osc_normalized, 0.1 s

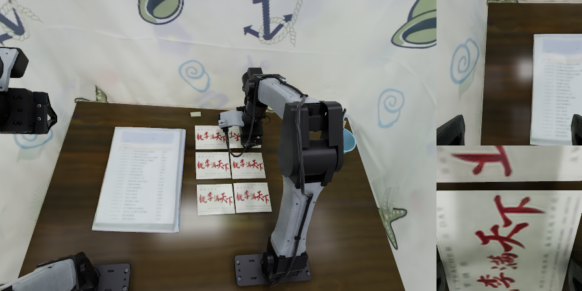R 406 -206 16, 1 0 -100, 100 0 1, 91. L 269 276 308, 46 1 -89, 0 -100 -2, 78. Camera -3 -5 706, 47 -14 -87, -7 -99 12

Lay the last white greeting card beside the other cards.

[0.009, -0.003, 0.026, -0.002, -0.016, 0.001, -1.00, 0.002, -0.011, -0.059, -0.017, 0.023, -0.009, 0.18]
